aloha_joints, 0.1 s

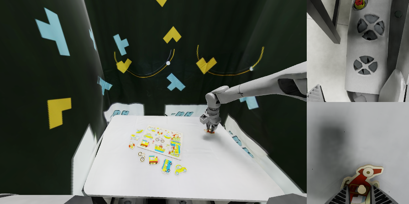R joints 37 -47 -144 -82 8 -12 55, 425 -447 24, 11 -29 -95, 94 35 0, 29. L joints 150 2 0 -146 -14 51 10, -117 216 -151, 24 -1 -97, 12 -99 4, 119. Base. Camera -118 24 598, 86 -1 -51, 0 -100 1
[2.621, 0.029, -0.002, -2.540, -0.247, 0.883, 0.179, 0.99, 0.650, -0.821, -2.505, -1.430, 0.134, -0.205, 0.951, 0.24, 0.000, 0.000, 0.000]

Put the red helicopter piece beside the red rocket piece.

[2.621, 0.029, -0.002, -2.540, -0.247, 0.883, 0.179, 0.99, 0.642, -0.818, -2.505, -1.423, 0.134, -0.205, 0.948, 0.25, 0.000, 0.000, 0.000]
